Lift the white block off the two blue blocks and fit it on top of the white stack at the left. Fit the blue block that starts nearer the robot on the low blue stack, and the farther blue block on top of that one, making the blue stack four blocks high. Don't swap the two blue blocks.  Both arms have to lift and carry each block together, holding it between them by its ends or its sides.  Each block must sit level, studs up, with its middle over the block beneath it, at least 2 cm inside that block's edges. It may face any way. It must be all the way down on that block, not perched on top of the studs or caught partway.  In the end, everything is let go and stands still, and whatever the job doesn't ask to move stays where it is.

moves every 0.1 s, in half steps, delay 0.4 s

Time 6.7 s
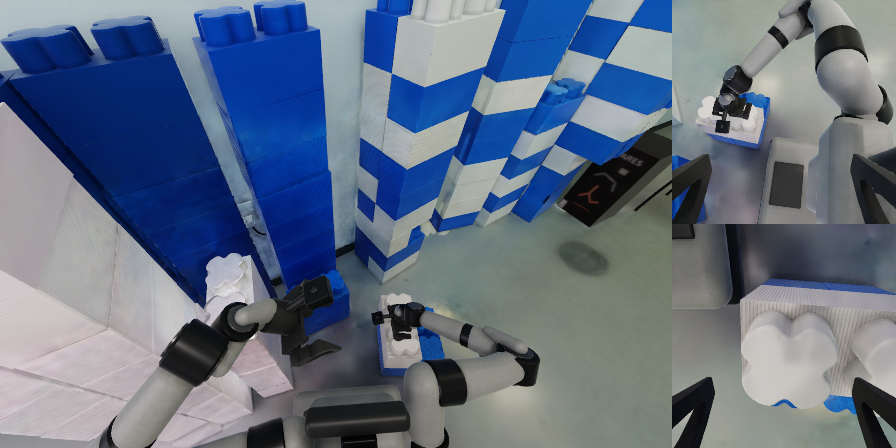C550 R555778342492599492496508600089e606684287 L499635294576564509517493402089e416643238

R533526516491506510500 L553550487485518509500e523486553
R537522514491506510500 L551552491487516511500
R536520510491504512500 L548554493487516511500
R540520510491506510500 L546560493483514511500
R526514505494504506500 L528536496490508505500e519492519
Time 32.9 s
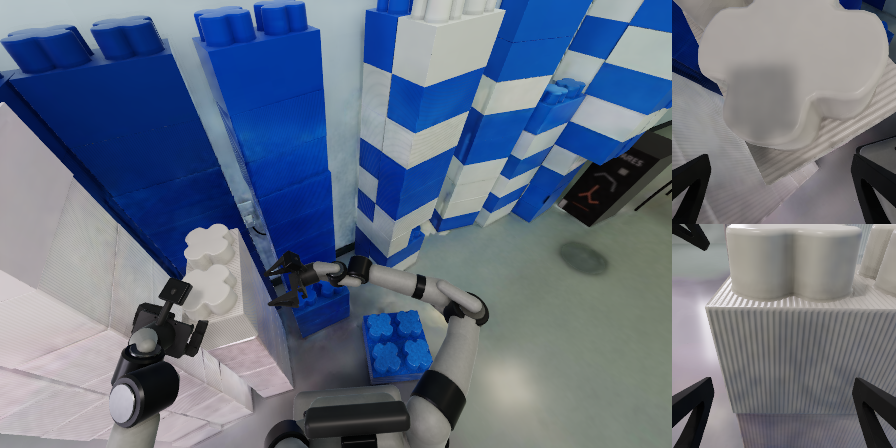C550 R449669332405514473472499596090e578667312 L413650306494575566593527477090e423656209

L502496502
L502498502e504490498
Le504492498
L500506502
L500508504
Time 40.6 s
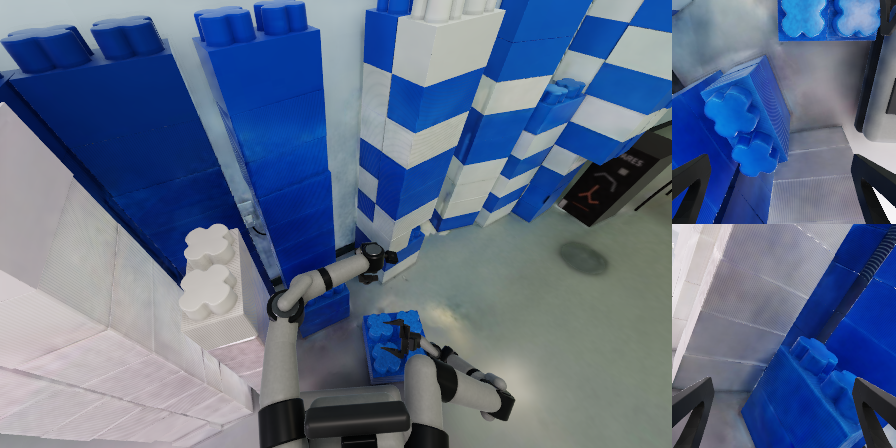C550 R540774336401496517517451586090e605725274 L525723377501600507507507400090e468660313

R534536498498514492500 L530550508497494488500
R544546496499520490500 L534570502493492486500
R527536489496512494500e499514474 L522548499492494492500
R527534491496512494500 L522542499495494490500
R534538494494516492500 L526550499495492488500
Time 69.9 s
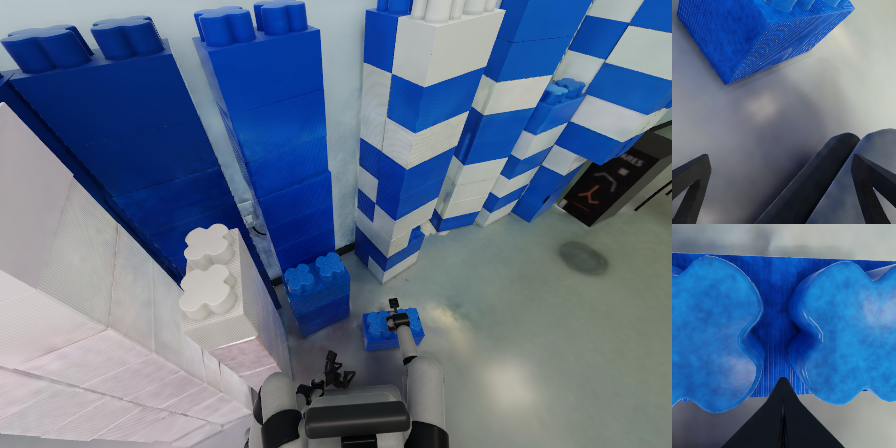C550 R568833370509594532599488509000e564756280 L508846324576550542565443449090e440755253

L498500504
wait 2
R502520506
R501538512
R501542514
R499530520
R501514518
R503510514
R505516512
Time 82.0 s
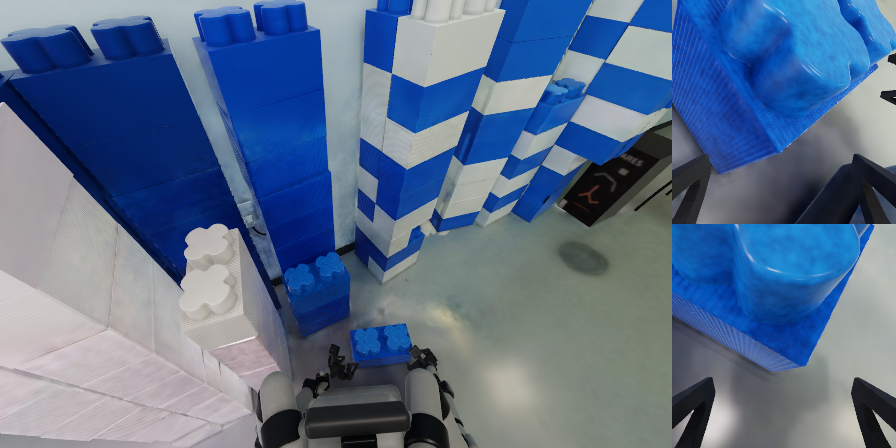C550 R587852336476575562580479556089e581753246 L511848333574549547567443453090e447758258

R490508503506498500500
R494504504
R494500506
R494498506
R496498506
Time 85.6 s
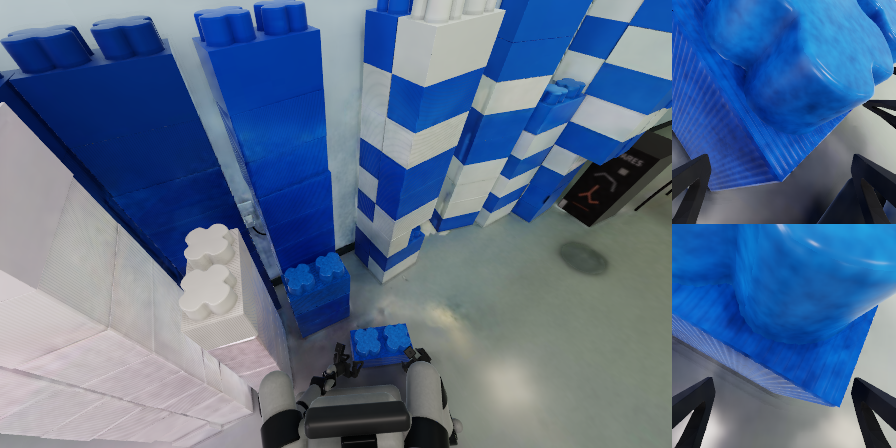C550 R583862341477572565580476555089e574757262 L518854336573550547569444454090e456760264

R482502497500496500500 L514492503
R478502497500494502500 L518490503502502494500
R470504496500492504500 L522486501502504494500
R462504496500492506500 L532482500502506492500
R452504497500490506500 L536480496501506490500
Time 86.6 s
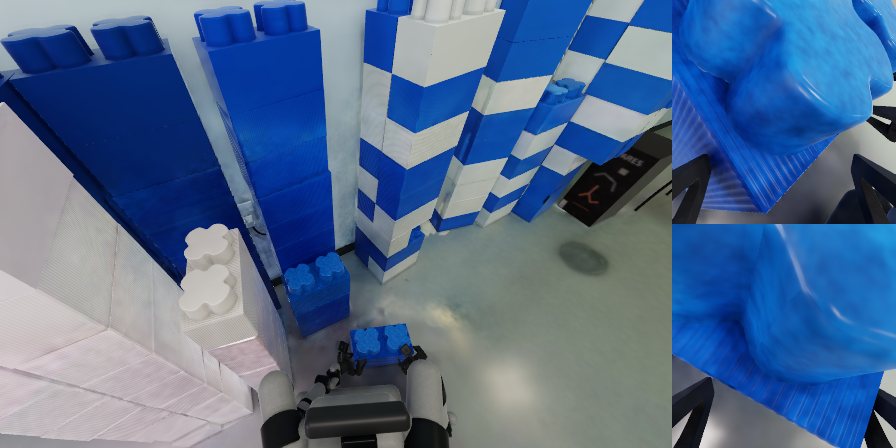C550 R580863344476571566580475555090e572757266 L522854338573549548568443454090e460760266

R442482491497490510500 L560442493501510486500
R443478485497488510500 L559440487501510486500
R441474487497488510500 L555440483501508486500
R443488487497488510500 L557452483501508486500
R441500489499488510500 L557468481501508488500
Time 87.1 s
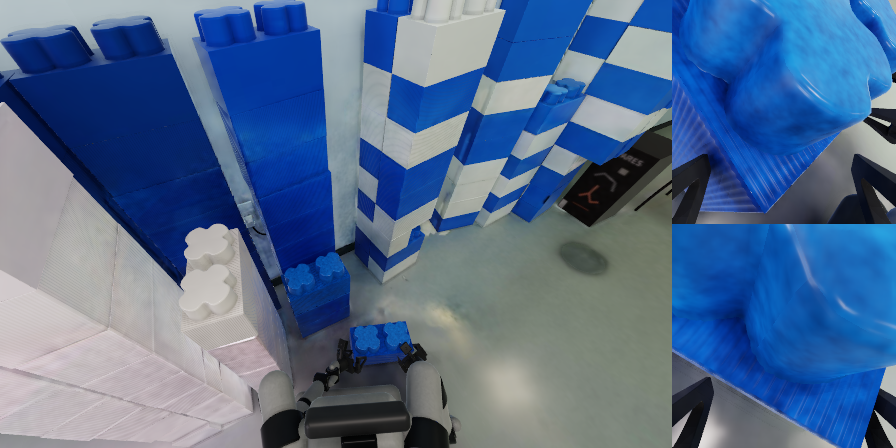C550 R580859345476570567579475555091e574757262 L521850340574547548567443453091e458760265

R441506489499490510500 L557474481499510488500
R440504491499490510500 L557472483499510486500
R442504493499490510500 L557470485501510486500
R442502497499490510500 L559468487501510486500
R442502497499490510500 L559470487501510486500
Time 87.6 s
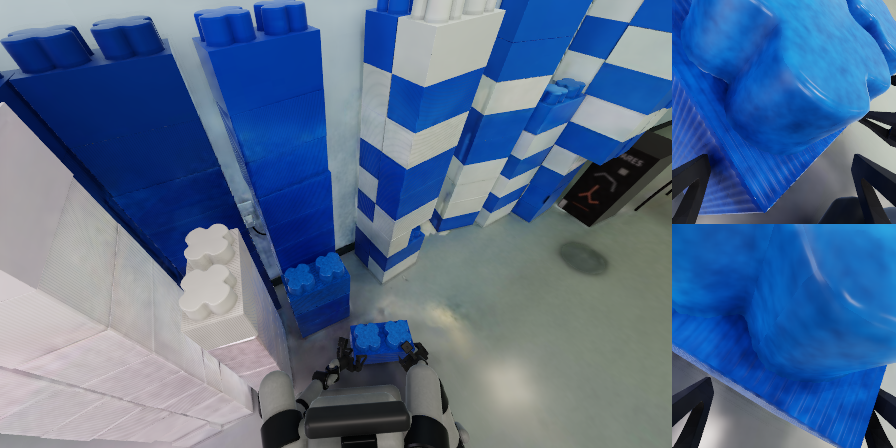C550 R580855345475571566579475556091e577756255 L521845340573547549568444453091e454759262

R442502497499490510500 L559470487501510486500
R442478501501488510500 L563446487505504488500
R442454505501484510500 L569422490509498488500
R451432519501484510500 L572402500513494489500
R459426524499486512500 L578396506513494489500
R462420538501488512500 L579388524513494489500
R463418546501488512500 L578386536513496487500
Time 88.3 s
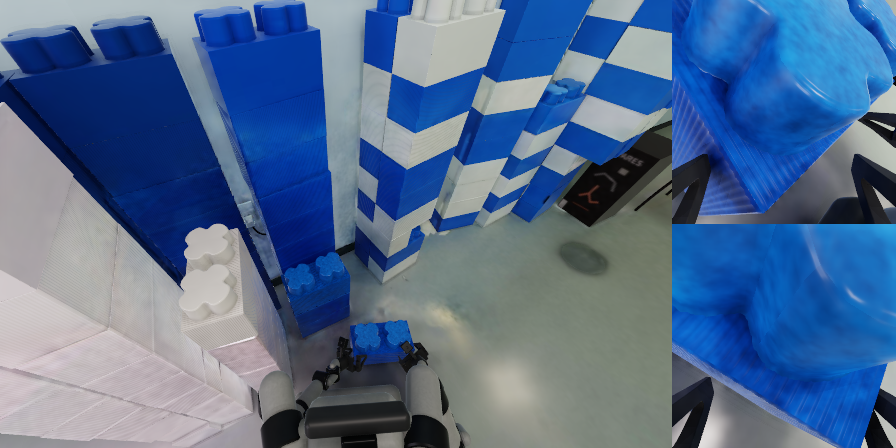C550 R579852345475571566579475556091e578755253 L521843341571548551570446454091e453759261

R463418554501490512500 L578386544513500485500
R467416558501490512500 L579384550511502485500
R466412564501490512500e527482527 L577380558513502485500
R466412566503490510500e526482533 L577376562513504485500
R466412564503490510500 L577378556513506485500
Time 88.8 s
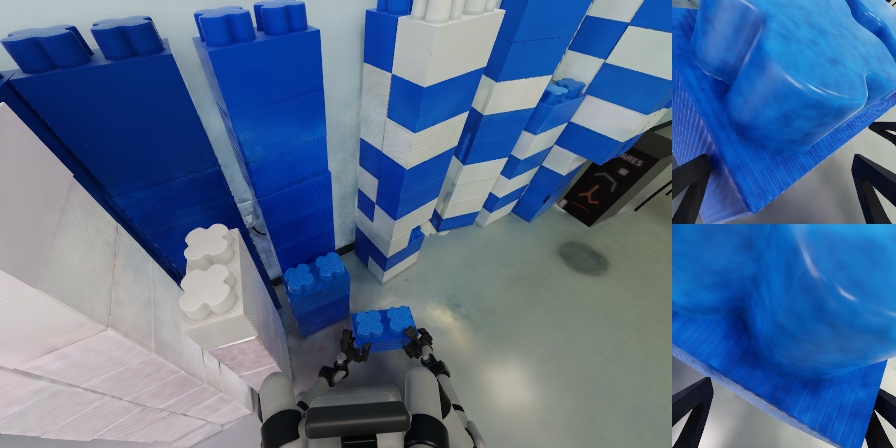C550 R582833356473569567578475557091e586751249 L525825349562544565577453458091e452759257

R465414562501490512500 L577378554513506483500
R463412562501490512500 L575378552513508483500
R460410564503490512500 L573378552513510483500
R454406564503490512500 L569374554513510483500
R451406561503488514500 L565374552511508483500
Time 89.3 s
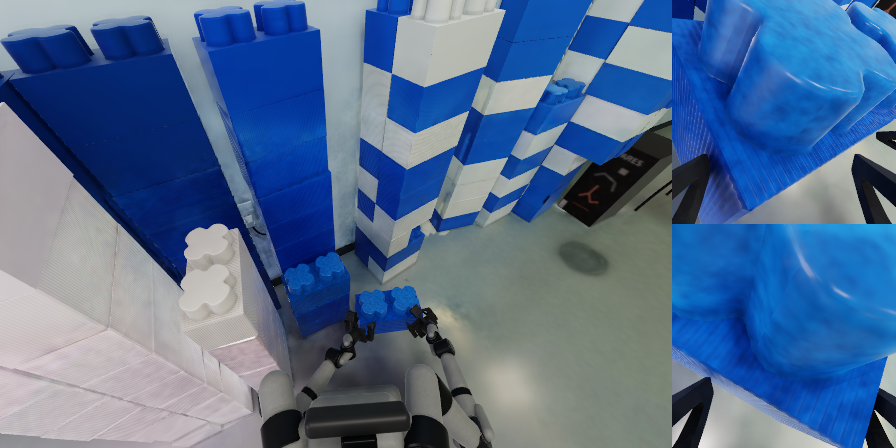C550 R587812372473568568579475556091e592746256 L530805366558537573580456459091e456759265

R447404559503486514500 L563370550513508483500
R447402559503486512500 L563368548513510483500
R443400557501486512500 L562368543513512483500
R437398555501486514500 L558368541515512483500
R431398552503484514500 L552368537515510483500
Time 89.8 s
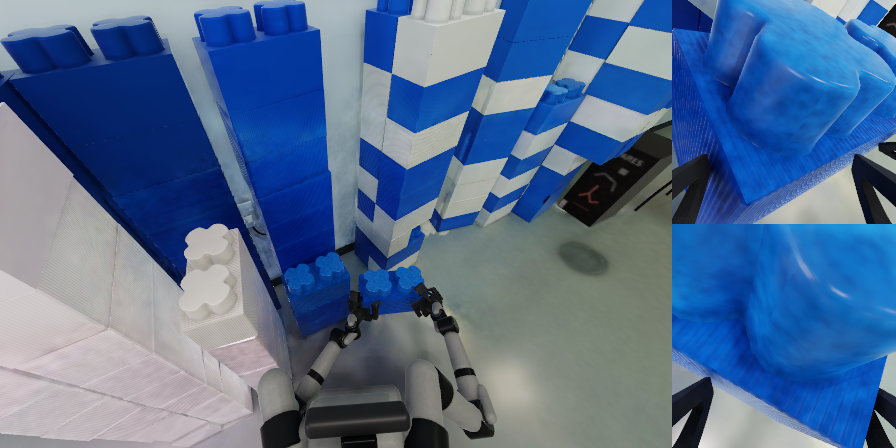C550 R591792387475568569581476553091e596742266 L535785382556529577580456458091e461757275

R427402548501484512500 L550370531513512483500e536482536
R423402544501484512500 L547368525513512483500e536482532
R420398542501482512500 L545362520517512483500
R412398537501480514500 L539362514519512485500
R402398533499478514500 L532366510519510485500
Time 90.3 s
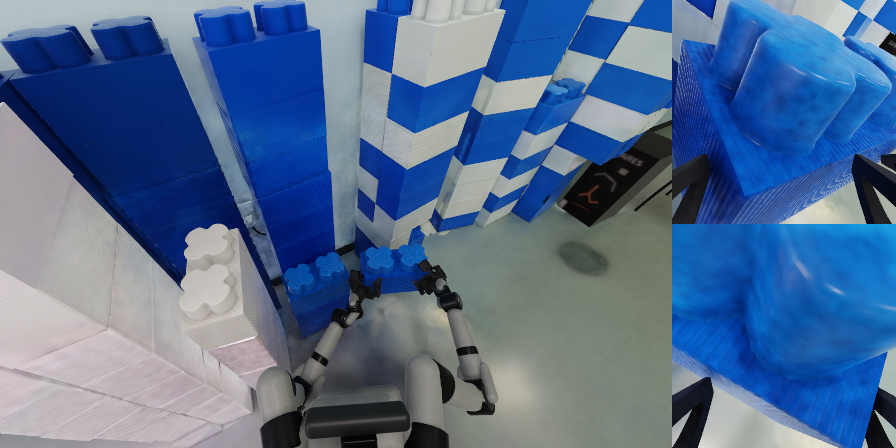C550 R592768401476566571582476551091e598734279 L535761398555518582579456457091e465753285

R388402526501478512500 L520372501517508485500
R379400521501476512500 L512376495517508485500
R361408512501474512500 L497388484519504487500
R351408506501472512500 L487398475519504487500e511508491
R350428496501470512500 L486424467517504489500e511514479
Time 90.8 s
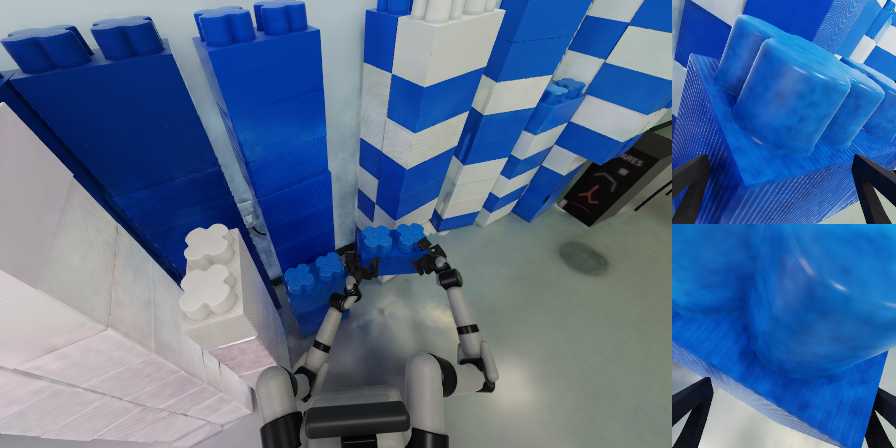C550 R588744411475566571582476552091e599724291 L531736408550504586578456456091e469750291

R354444488503470510500 L492450466513506491500
R363458484501472510500 L500462464512508493500
R355464480499470510500 L492472464512506493500
R351464478501470510500 L488476459512506493500
R351466476501470510500 L490482459510506495500e508520464
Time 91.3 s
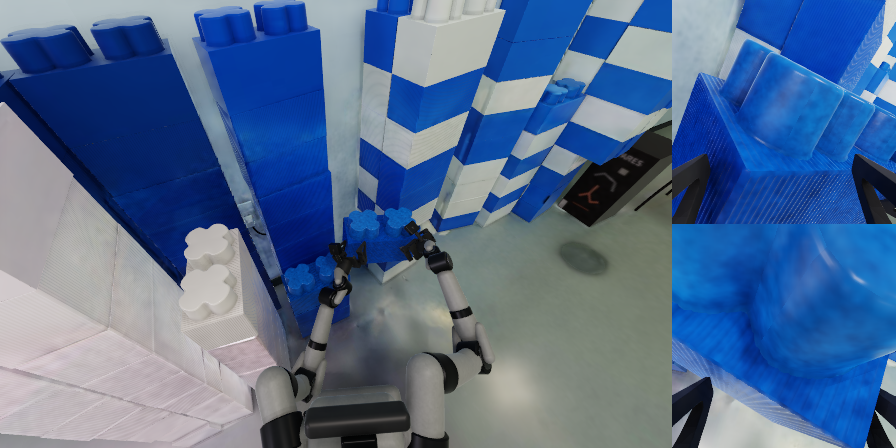C550 R572726414471565570579476556091e596716300 L515714408539488591581456460091e469751290

R351474472501470510500 L488488461510506495500e510520460
R353480470502470508500 L488494461510506495500
R354482468502470508500 L490496463510506495500
R354484466500470508500 L490500463510508497500
R354486464500470508500 L490504463510508497500
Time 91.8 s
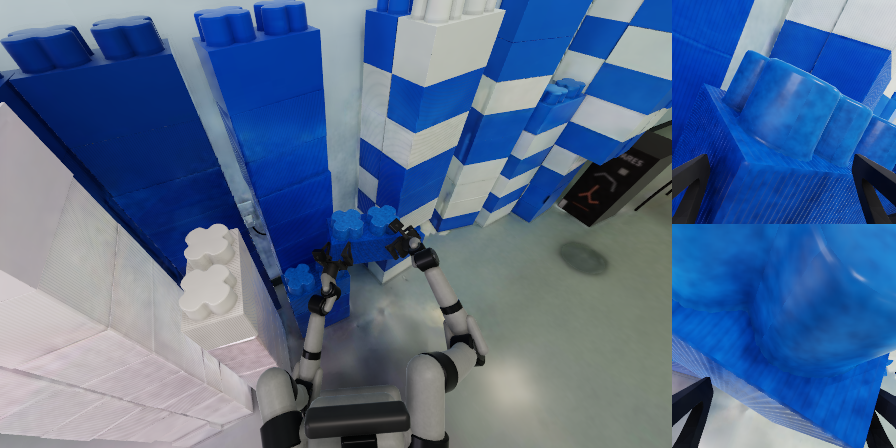C550 R555721413466565567575476561091e592714304 L499709403527478594584457466091e468755282

R354486464501470510500 L488506465510506497500
R356490462501470510500 L490510465508506496500
R356494460502470508500 L488514467508506498500
R358494458500470508500 L488514469508508498500
R358496456499472510500 L490516471508508498500
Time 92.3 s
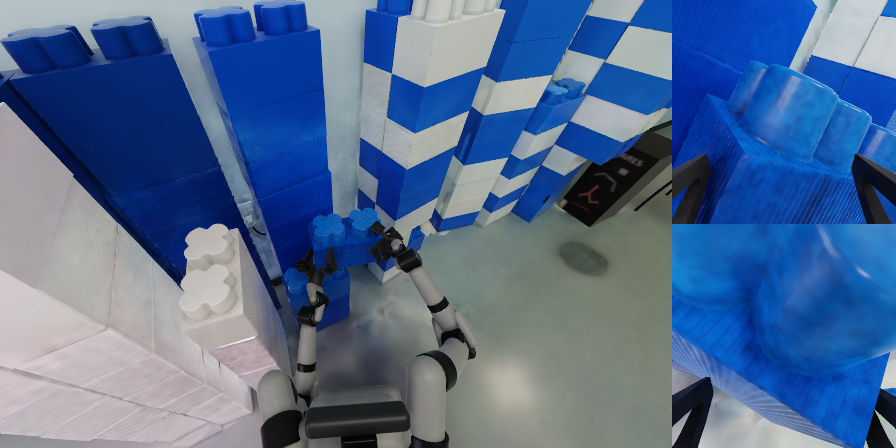C550 R537721410461566564570476567091e587715308 L481709396515469594586457473091e467759273

R358498456501472510500 L490516471508506496500
R364502454499472510500e463504518 L491518475508506496500
R374502455497472510500e467500516 L501514480506510498500
R384496458497472510500 L511510485506512500500e479502481
R390492460499474510500 L517506489506512500500e477500485
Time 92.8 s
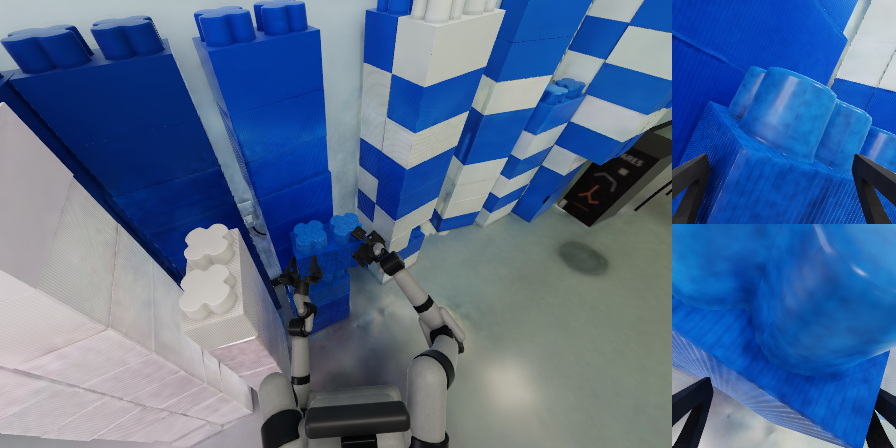C550 R519723407457566562565475572091e580717311 L465713389503463593589458480091e466762264

R398490460499476510500 L522506493504512500500
R410488463499476510500 L534508500500514498500
R414488463499476510500 L536506500500516498500
R412488461499476510500 L534506500502516500500
R410488459499476510500 L532504500502516500500e482498493
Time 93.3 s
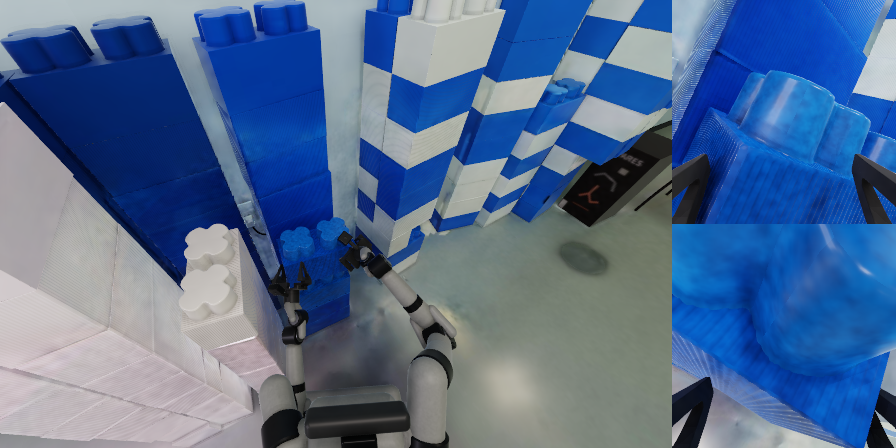C550 R507727405455566560562475575091e576718314 L454716384496458591590458485091e464762259

R416488461499478510500 L538504500502516500500e480498495
R418488463499478510500 L540504502502516500500
R416488461497478512500 L538502504502516500500
R416490461497478512500 L536502502502516500500
R416488459497476510500 L538502502502516502500
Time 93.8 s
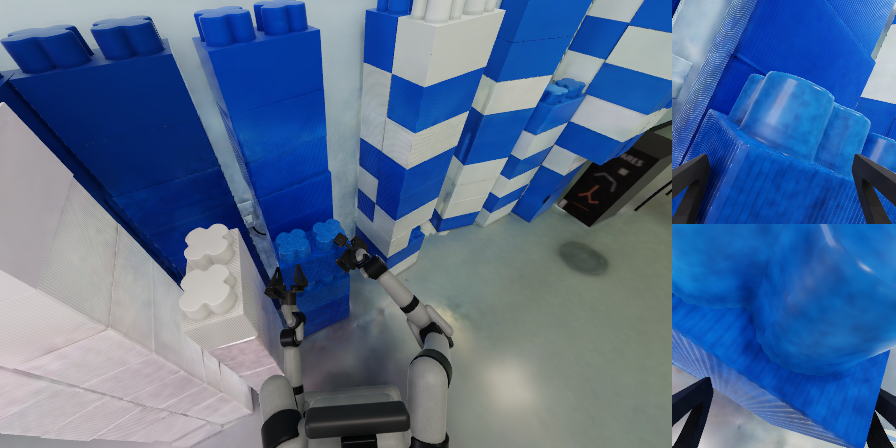C550 R504728404454566559560474576091e574718314 L451718383494458590590458486091e463763257

R422492460497478510500 L542502502500516502500
R424488462499478510500 L546500505500516502500
R426484462499478510500 L546498505502518500500e486498501
R426484462499478510500 L546498505502518500500e484498501
R426484462499478510500 L548496507500516500500
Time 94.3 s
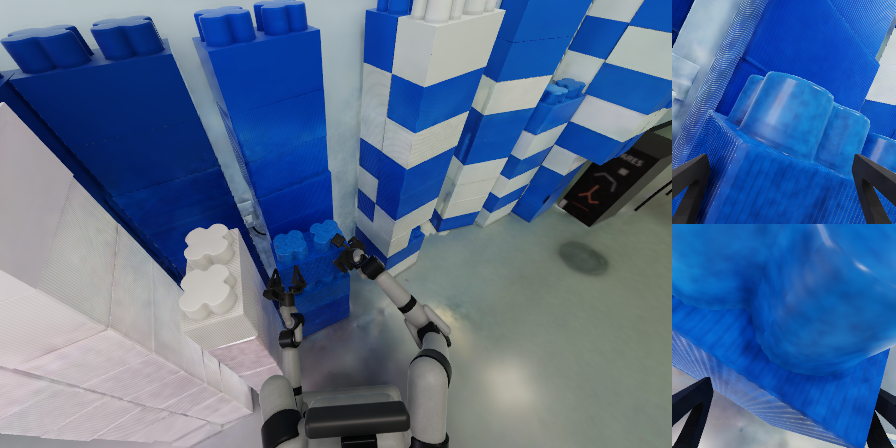C550 R502729404454566559560475576091e572719315 L449719382493457590590458487091e462763256

R428484462499478510500 L548494509500516502500
R428484464499478510500 L548494509500518502500
R430482464499480510500 L550492507500518502500
R430482462497478512500 L550494507500518502500
R430484462497478512500 L550496509500518500500
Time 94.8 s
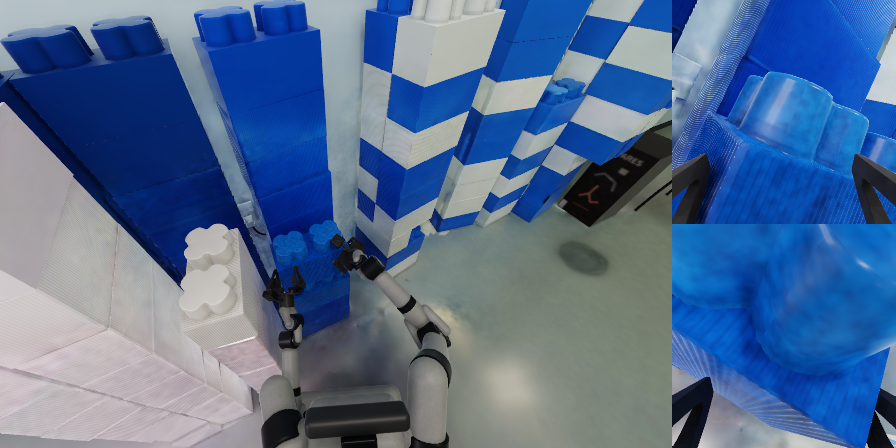C550 R501729404454566559560474576091e572719314 L448719382492457590590458487091e460762256

R440480457507478512500 L558498499500518500500
R451476451515476513500 L569496490502518502500
R448494455511478511500 L569512492500518502500
R442518461501480510500 L560524499500518502500
R434522462497480510500 L552524503502516502500
R436520462498480508500 L554522505502518502500e486498495
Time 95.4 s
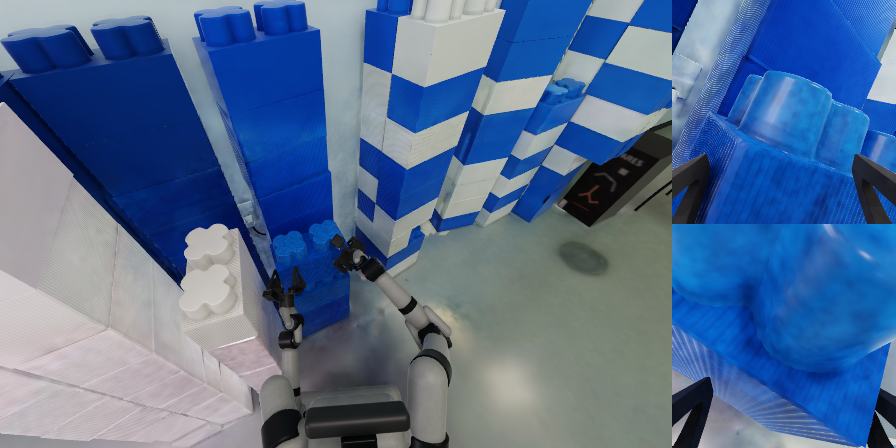C550 R502728403452563561559471576091e573720314 L449720381492457590590458487091e460762255

R438518465498480508500 L554520505502518502500e484498497
R438518465497482510500 L554518505500518502500
R438526465495482510500 L556522507500518500500
R438532465495482510500 L556528505502518500500
R436522462495482510500 L554520505502520500500
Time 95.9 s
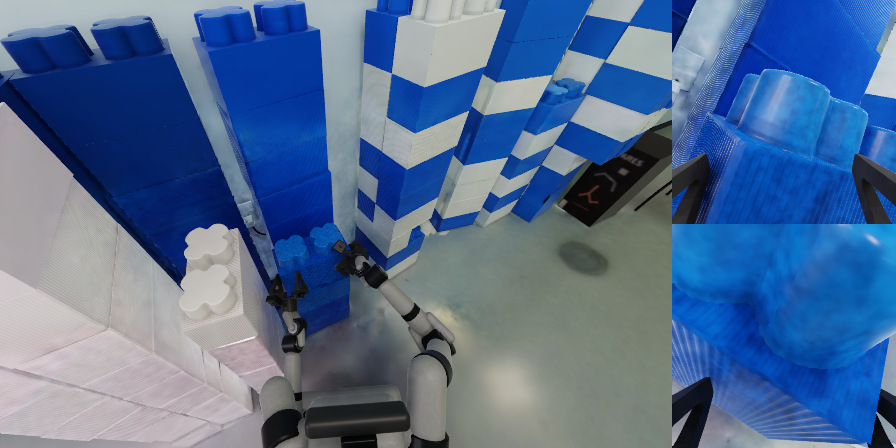C550 R503732402452560563558468575091e576724310 L450725380492456590590458488091e460763252

R436518462495482510500 L552514505500518500500
R436512462497480510500 L552510505502518502500
R436514462497480510500 L552512505502518502500
R436516462496480508500 L554510505502518502500
R434510462495482510500 L552504505502518500500
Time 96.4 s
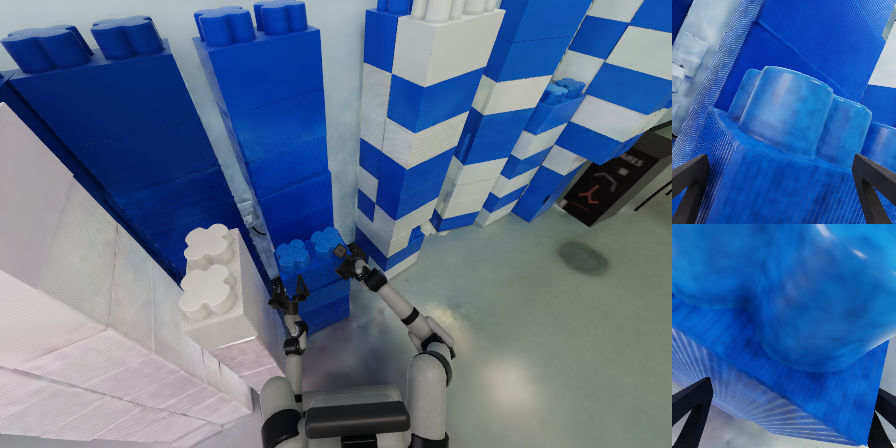C550 R503738403452560564559468574091e576727308 L450732380492457590590458488091e460763251

R434506464495482510500 L552502505504518500500e492498504
R434504464495480510500 L552504505504518500500e492498504
R436504464497480510500 L554502507502518502500
R436504464497482510500 L554498507502518502500
R438504465495482510500 L554496507502518502500
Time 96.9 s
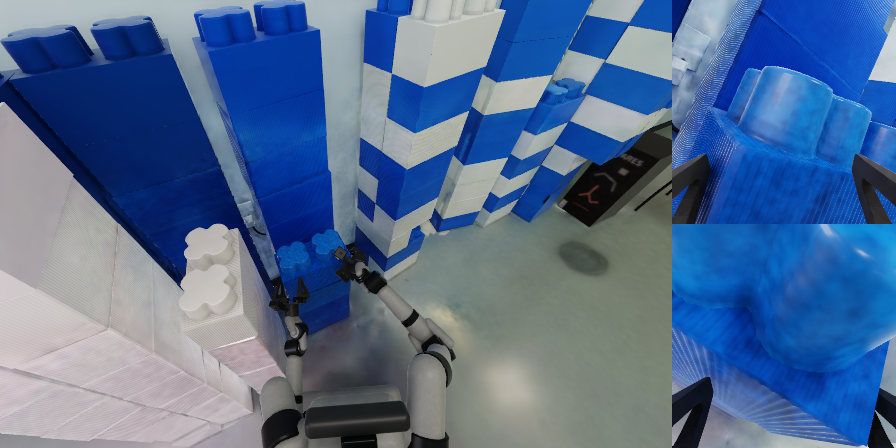C550 R503742403452560564559468574091e576728307 L450736380493457590590458488091e460763251

R436500464495482510500 L554494507502518502500
R436496464495482510500 L554492507502516500500
R436496462495482510500 L554492507502516500500
R436496462497482510500 L554492507502516502500
R434496462497482510500 L552492507502518502500
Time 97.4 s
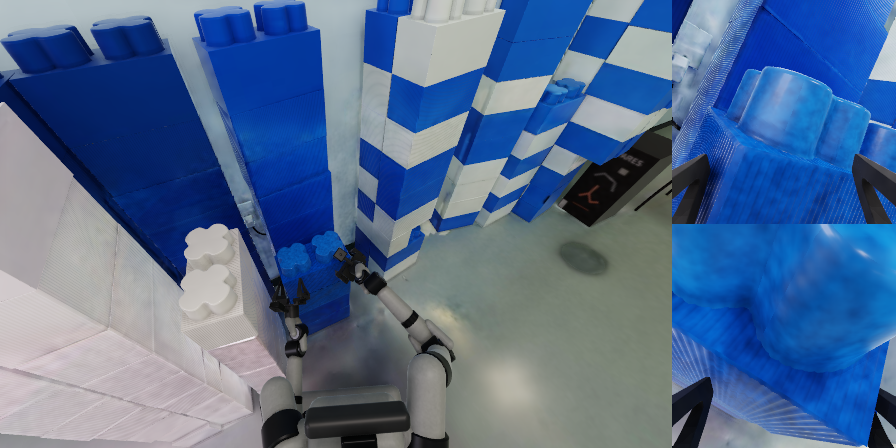C550 R503744403452560564559468574091e576729307 L450738380493457590590458487091e459763251

R434494462497482510500 L552492507502516502500
R434492464497480510500 L552492507502516500500
R434492464495480510500 L552492507502516500500
R449496473498486508500 L538498506502514500500
R467502482498490506500 L524502503502510500500
